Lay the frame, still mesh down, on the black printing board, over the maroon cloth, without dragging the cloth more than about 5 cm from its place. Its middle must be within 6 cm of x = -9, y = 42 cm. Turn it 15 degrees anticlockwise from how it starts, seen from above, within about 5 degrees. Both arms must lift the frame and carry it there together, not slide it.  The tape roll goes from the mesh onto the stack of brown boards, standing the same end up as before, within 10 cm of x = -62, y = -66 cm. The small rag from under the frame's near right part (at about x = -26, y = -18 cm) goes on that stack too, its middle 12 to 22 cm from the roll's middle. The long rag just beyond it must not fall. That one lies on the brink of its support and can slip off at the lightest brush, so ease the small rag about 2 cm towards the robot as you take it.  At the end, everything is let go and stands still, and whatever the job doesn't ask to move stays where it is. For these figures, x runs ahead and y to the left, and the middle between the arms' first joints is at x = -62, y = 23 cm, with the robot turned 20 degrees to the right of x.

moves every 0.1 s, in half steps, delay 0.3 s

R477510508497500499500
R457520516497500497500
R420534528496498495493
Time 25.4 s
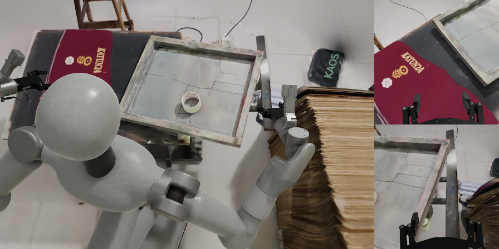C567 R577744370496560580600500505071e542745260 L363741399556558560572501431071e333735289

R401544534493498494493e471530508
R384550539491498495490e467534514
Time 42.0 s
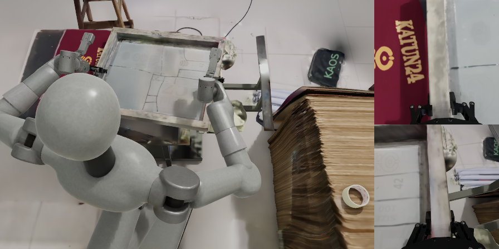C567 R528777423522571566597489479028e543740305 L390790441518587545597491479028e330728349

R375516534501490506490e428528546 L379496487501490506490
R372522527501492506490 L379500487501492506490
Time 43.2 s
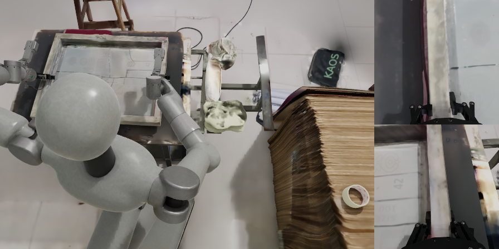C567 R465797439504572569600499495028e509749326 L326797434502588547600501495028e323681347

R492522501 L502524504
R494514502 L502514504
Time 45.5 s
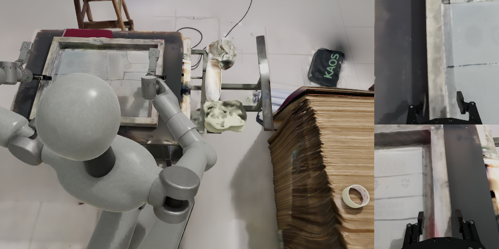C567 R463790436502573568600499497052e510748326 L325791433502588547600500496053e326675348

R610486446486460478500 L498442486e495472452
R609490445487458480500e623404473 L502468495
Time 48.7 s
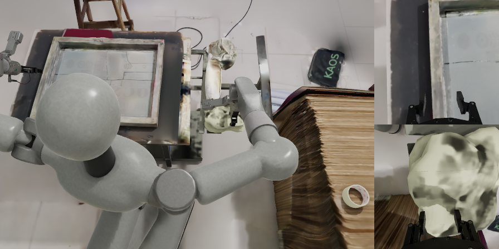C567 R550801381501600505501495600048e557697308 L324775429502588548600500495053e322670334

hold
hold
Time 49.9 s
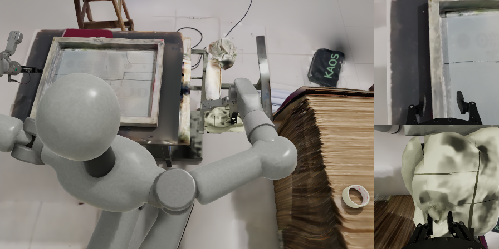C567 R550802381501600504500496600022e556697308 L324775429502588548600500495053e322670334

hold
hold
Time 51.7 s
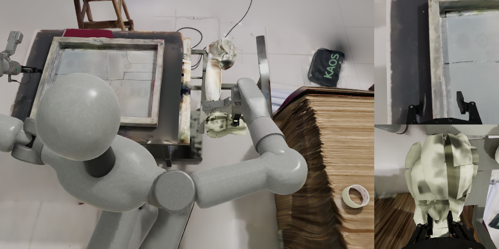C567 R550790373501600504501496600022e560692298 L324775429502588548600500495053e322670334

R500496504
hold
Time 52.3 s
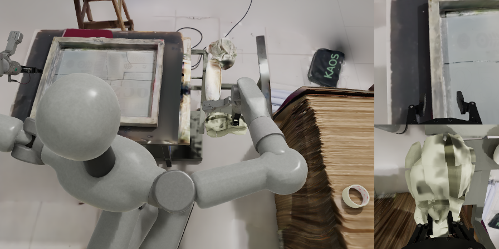C567 R550789373501600504501496600022e560691298 L324775429502588548600500495053e322670334

hold
hold
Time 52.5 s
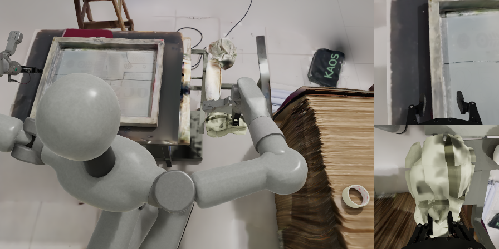C567 R550789373501600504501496600022e560691298 L324775429502588548600500495053e322670334

hold
hold
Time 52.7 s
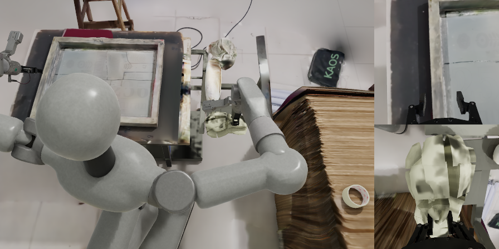C567 R550789373501600504501496600022e560691298 L324775429502588548600500495053e322670334

hold
hold
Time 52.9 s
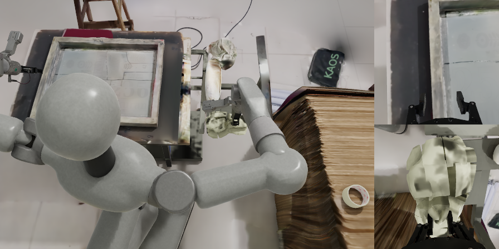C567 R550789373501600504501496600022e560691298 L324775429502588548600500495053e322670334

hold
R508478494500504500490
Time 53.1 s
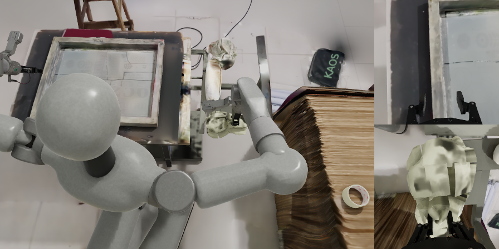C567 R550789373501600504501496600022e560691298 L324775429502588548600500495053e322670334

R514454487502508499490
R531420480506516499490
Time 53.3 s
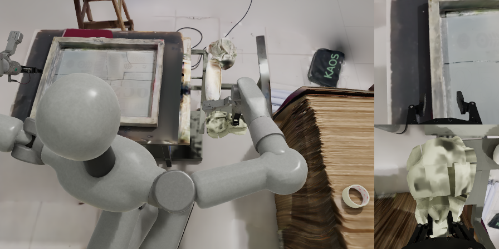C567 R550789373501600504501496600022e560691298 L324775429502588548600500495053e322670334

R541400474508522499490
R563392475514532496490
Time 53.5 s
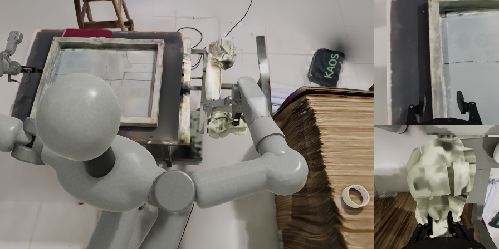C567 R551785372501600504503496600022e561690295 L324775429502588548600500495053e322670334

R576398474518536497490
R593412473524542496490
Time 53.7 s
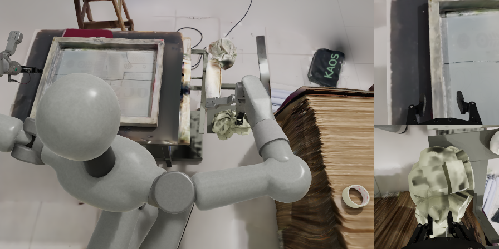C567 R555776369502600505511494599022e562688289 L324775429502588548600500495053e322670334

R604424473526546495490
R611438474526548495490
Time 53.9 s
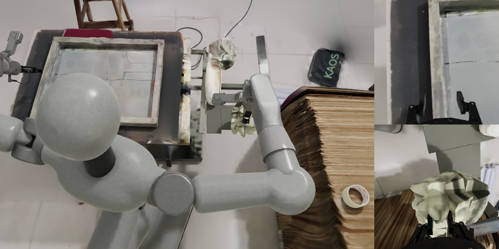C567 R562766366505599510523489597022e562687281 L324775429502588548600500495053e322670334

R613448475526548495490
R621464478525548492490
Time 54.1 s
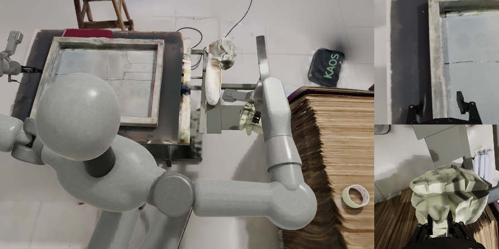C567 R572758364509598518537480591022e562688273 L324775429502588548600500495053e322670334

R627472481522548491490
R630486483517544488490
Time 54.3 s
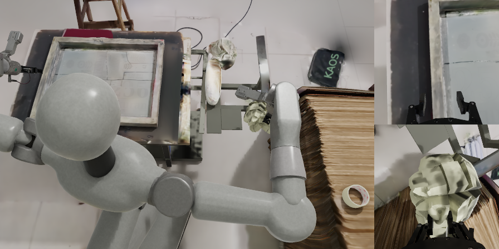C567 R580754362513596523548473584022e562690268 L324775429502588548600500495053e322670334

R635496486513542486490
R634512488511540485490
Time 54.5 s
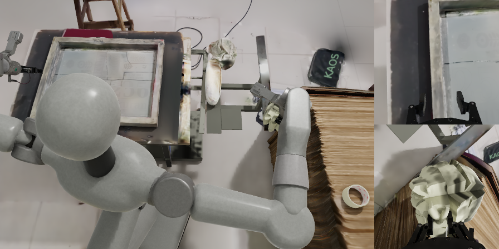C567 R596750360523593530562463569022e561691264 L324775429502588548600500495053e322670334

R630520494509540485490
R630526494507540486490
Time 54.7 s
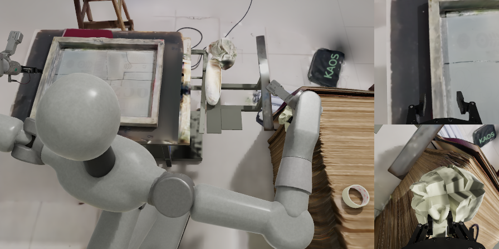C567 R610748359533589531570455556022e561692264 L324775429502588548600500495053e322670334

R630526494507540486490
R629530491509540485490
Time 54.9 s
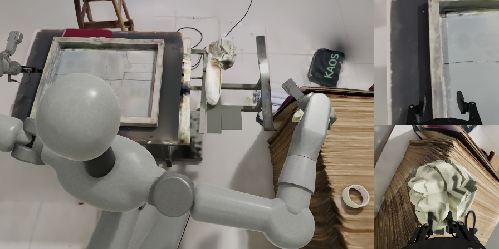C567 R624749359542586530574449543022e562691267 L324775429502588548600500495053e322670334

R627530491509540485490e502526582
R598544471503530492490e501534563
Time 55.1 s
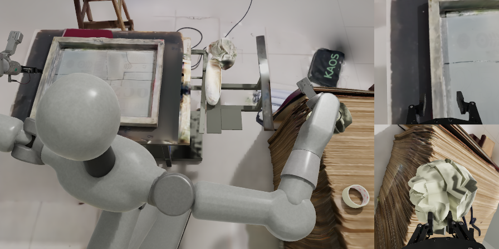C567 R637751359550583526577444530022e562691273 L324775429502588548600500495053e322670334

R567566454500520500490
R541572433496510506490
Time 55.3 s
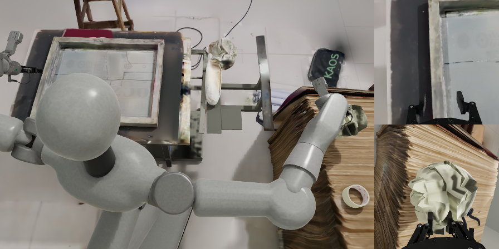C567 R651752358558578523577438516022e563692280 L324775429502588548600500495053e322670334

R522568425495504509490
R511566424496500511490
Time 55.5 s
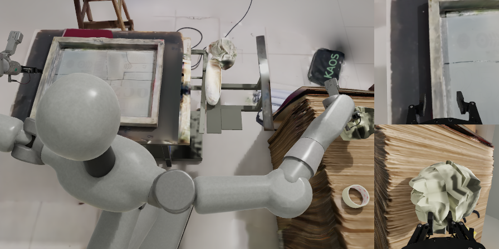C567 R657756356560578520577438511022e563694284 L324775429502588548600500495053e322670334

R515564418495502509490
R513558425495502509490
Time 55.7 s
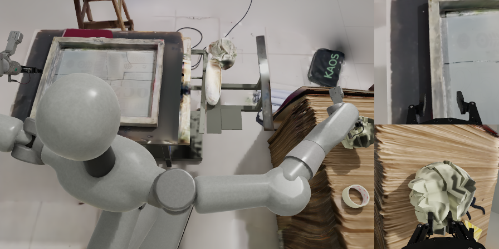C567 R660764349558580518580440510022e563697284 L324775429502588548600500495053e322670334

R509554429493502509490
R509550435495502509490
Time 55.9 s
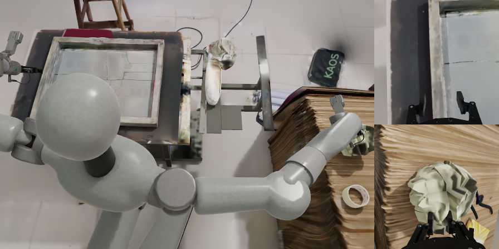C567 R661769342555582518581443511022e563698282 L324775429502588548600500495053e322670334

R510548441497502508490
R507542451496502506490
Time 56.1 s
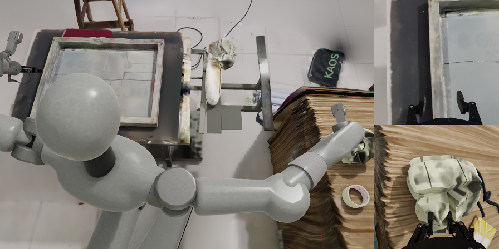C567 R662774336552584516583446511022e563700281 L324775429502588548600500495053e322670334

R502536464495500504490
R499524483
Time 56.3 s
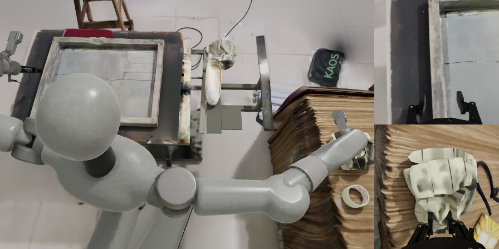C567 R663778330550585516585448511022e563701281 L324775429502588548600500495053e322670334

R498512490
R498506496
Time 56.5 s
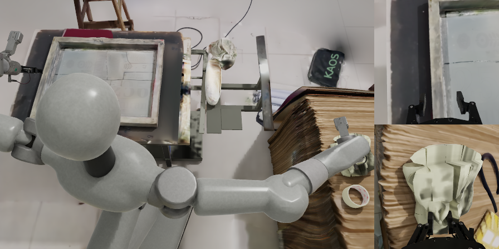C567 R664781327549586515585449512022e563703282 L324775429502588548600500495053e322670334

R499506498
R498504496
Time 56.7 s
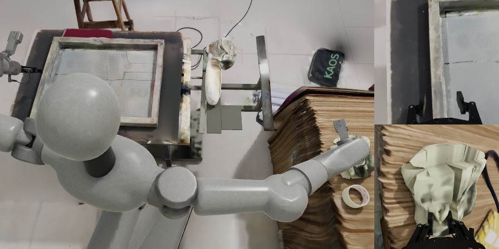C567 R664782326549586515586450512022e563703282 L324775429502588548600500495053e322670334

R497504497
hold
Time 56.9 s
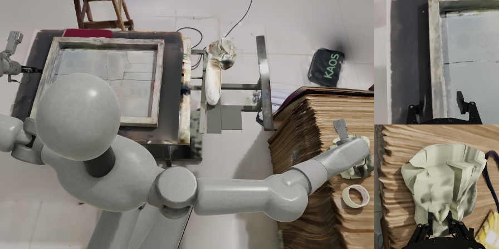C567 R664782326549586515586450512022e563703282 L324775429502588548600500495053e322670334

R502500495
R503500497
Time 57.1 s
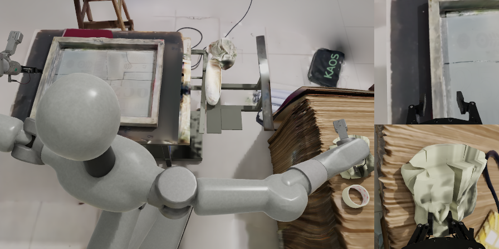C567 R663783326548586515586450512022e563703282 L324775429502588548600500495053e322670334

hold
hold
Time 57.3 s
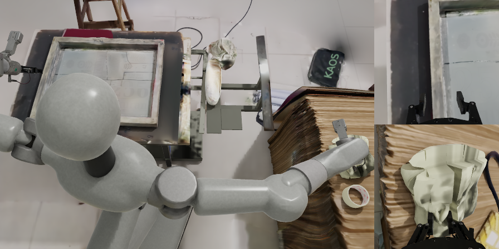C567 R663783326548586515586450512022e563703282 L324775429502588548600500495053e322670334

hold
hold
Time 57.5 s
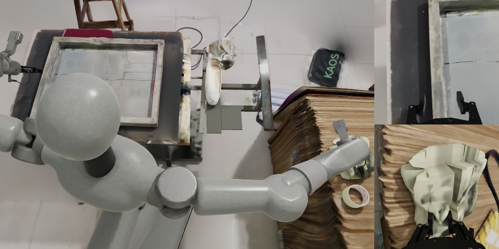C567 R664783326549586514586450512022e563703282 L324775429502588548600500495053e322670334

hold
hold
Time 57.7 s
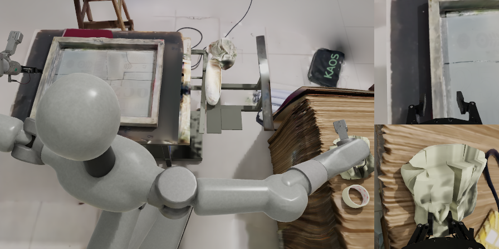C567 R664783326548586514586450512022e563703282 L324775429502588548600500495053e322670334

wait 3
R500500500500500500525
R500500500500500500525
R500500500500500500521
R500500500500500500506
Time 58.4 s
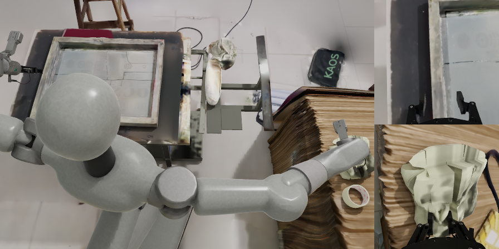C567 R664783326548586514586450512023e563703282 L324775429502588548600500495053e322670334

hold
hold
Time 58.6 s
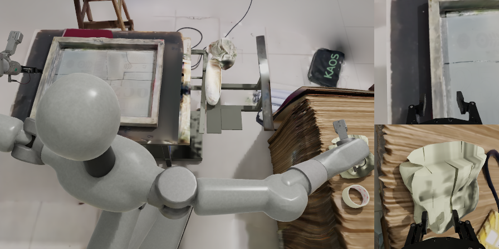C567 R664783326548586514586450512045e563703282 L324775429502588548600500495053e322670334

hold
R490482498
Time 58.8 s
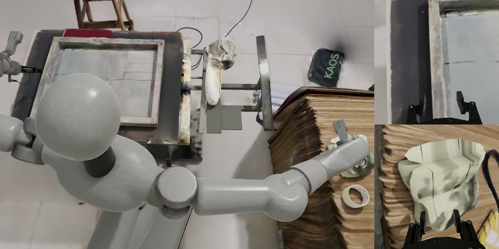C567 R664783326548586514586450512046e563703282 L324775429502588548600500495053e322670334

R482462494
R479442492
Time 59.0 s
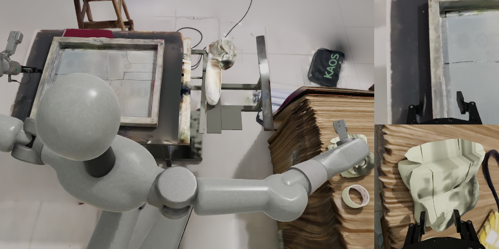C567 R664783326548586514586450512046e563703281 L324775429502588548600500495053e322670334

R478436490
R473426492
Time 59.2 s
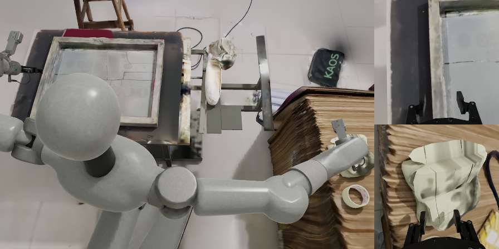C567 R662781326548587513586450513046e563701278 L324775429502588548600500495053e322670334

R470418491
R473424494
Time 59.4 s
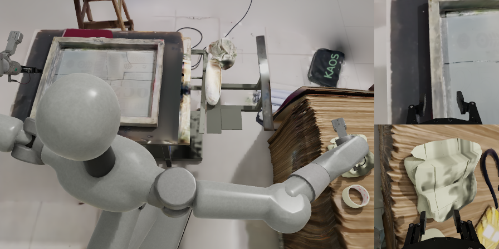C567 R660776325548587513586450513046e563699273 L324775429502588548600500495053e322670334

R479436496
R488462498
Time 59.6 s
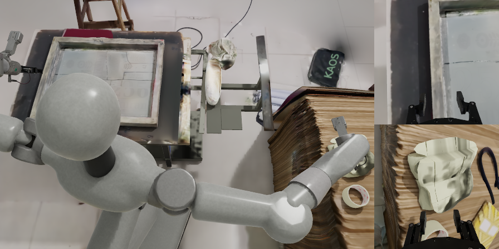C567 R657770323548587512586451514046e562697267 L324775429502588548600500495053e322670334

R498482501
R502494499
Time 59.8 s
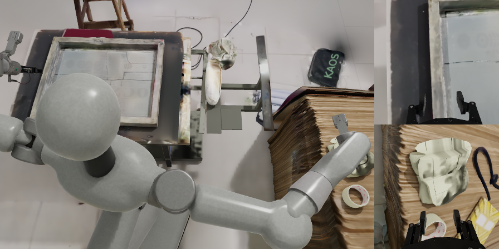C567 R653762322548587513586451513046e561696262 L324775429502588548600500495053e322670334

R502496499
R502496499
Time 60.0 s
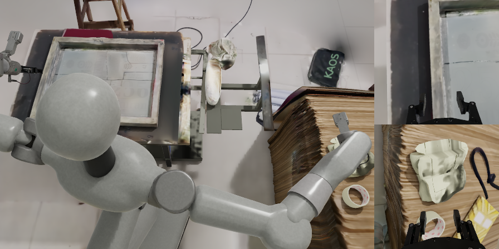C567 R653760323548587514586450513046e561696261 L324775429502588548600500495053e322670334

R502496499
R501496497
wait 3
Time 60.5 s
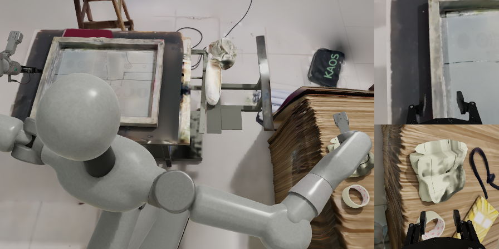C567 R653760323548586514586450512046e561696261 L324775429502588548600500495053e322670334

hold
hold
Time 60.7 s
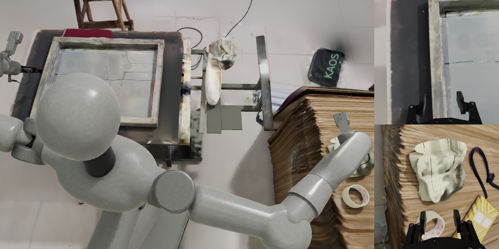C567 R653760322548586514586450512046e561696260 L324775429502588548600500495053e322670334

hold
hold
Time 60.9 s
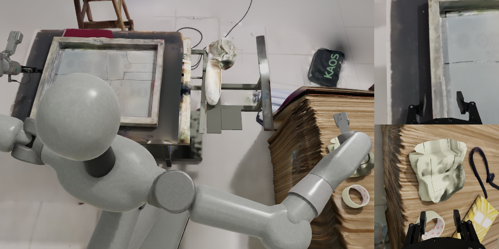C567 R653760322548586514586450512046e561696260 L324775429502588548600500495053e322670334

hold
hold
